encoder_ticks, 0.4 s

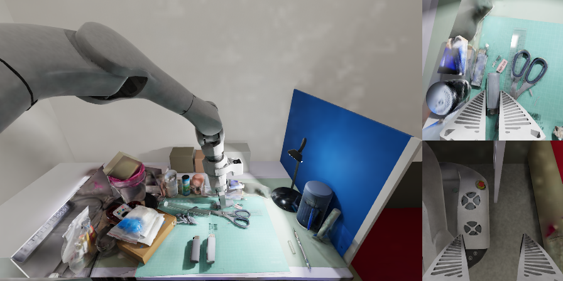R joints -144 -5 11 -138 6 -59 7, -100 -300 -186, 34 0 -94, 0 -100 0, 119. L joints -26 3 138 -79 -93 39 -23, 276 -11 26, 8 -12 -99, -98 -18 -6, 26. Base. Camera -239 24 574, 89 1 -45, 0 -100 -2
413,1991,2179,478,2116,1372,2129,119,1754,2079,3617,1151,993,2490,1787,26,0,0,2048

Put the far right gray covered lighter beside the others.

413,1991,2179,478,2116,1372,2129,119,1734,2086,3612,1137,993,2501,1777,19,0,0,2048
